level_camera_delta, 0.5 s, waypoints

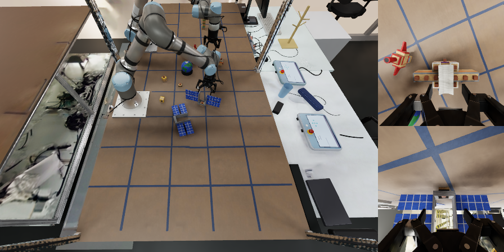R 101 921 781, -29 50 -82, 95 1 -32, 86. L 175 841 1200, 1 100 1, 93 -1 -38, 68. Camera 991, -1 87 49, 100 1 0

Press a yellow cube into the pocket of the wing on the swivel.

R503379510500500500501 L500500500
